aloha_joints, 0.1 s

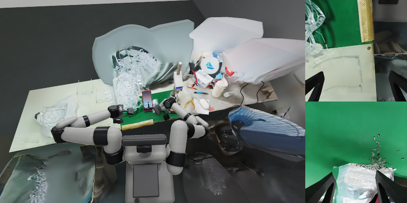R joints -20 41 -40 -111 -119 -62 -24, 432 -100 16, 33 19 -93, -50 87 0, 55. L joints -55 74 -75 -141 -7 59 -57, 311 196 148, 3 3 -100, -100 -3 -3, 89. Camera -188 -24 1273, 48 -2 -88, -4 -100 0
[-0.959, 1.293, -1.301, -2.461, -0.118, 1.032, -0.992, 0.99, -0.354, 0.714, -0.692, -1.931, -2.069, -1.081, -0.422, 0.61]

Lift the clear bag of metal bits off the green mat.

[-0.959, 1.293, -1.301, -2.461, -0.118, 1.032, -0.992, 0.99, -0.349, 0.714, -0.696, -1.929, -2.072, -1.078, -0.421, 0.50]
